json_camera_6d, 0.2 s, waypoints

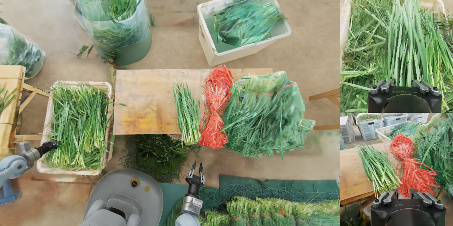R 149 262 806, 28 -63 72, 93 35 -5, 26. L -705 173 1023, 19 -28 94, 98 5 -19, 27. Camera 1495, 0 -16 -99
{"right": {"position": [0.149, 0.262, 0.806], "rotation": [0.220, -0.689, -0.690, 0.935, 0.351, -0.052], "gripper": 0.026}, "left": {"position": [-0.705, 0.173, 1.023], "rotation": [-0.003, -0.959, -0.284, 0.981, 0.052, -0.186], "gripper": 0.027}}

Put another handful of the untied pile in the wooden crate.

{"right": {"position": [0.149, 0.261, 0.806], "rotation": [0.221, -0.690, -0.690, 0.935, 0.351, -0.052], "gripper": 0.026}, "left": {"position": [-0.707, 0.181, 1.044], "rotation": [-0.001, -0.962, -0.272, 0.981, 0.051, -0.185], "gripper": 0.020}}
